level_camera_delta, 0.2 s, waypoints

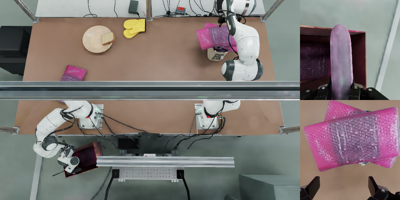R 571 1185 878, 0 100 -6, 100 -1 -5, 89. L -802 1969 -169, -42 89 -15, -85 -45 -28, 32. Camera 2358, 0 97 25, 100 0 0

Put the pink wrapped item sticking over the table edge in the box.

L502523502502499499541
